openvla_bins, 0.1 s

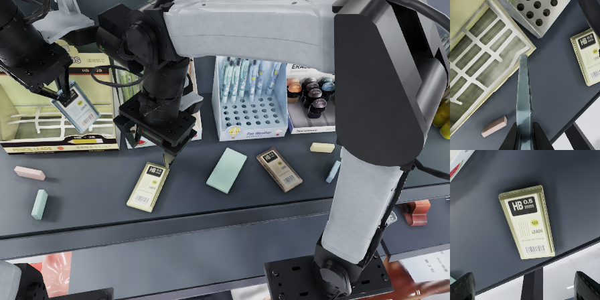R -125 0 546, -27 63 73, 86 50 -11, 67. L -253 -89 487, 8 45 89, 79 51 -33, 9. Camera 554, 9 -57 -82

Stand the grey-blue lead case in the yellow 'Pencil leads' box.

124 132 128 130 128 118 176 117 125 127 121 132 159 0
